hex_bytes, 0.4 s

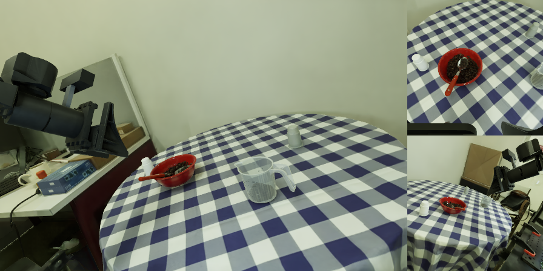R -255 125 446, 41 63 66, 85 -1 -53, 74. Camera 334, -9 30 95, 96 29 0

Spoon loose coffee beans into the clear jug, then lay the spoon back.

761677A3D7688C387F000
